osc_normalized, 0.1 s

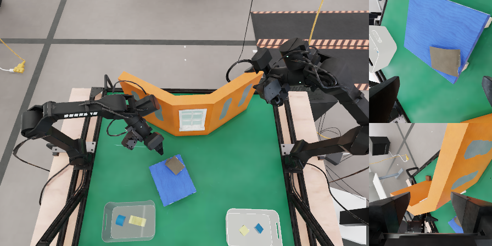R 184 -212 376, 43 58 -69, -42 -55 -72, 63. L 1 120 180, -45 -46 -76, 55 53 -64, 79. Camera -286 3 1023, 42 1 -91, 2 -100 -1

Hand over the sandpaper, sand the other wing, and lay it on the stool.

done
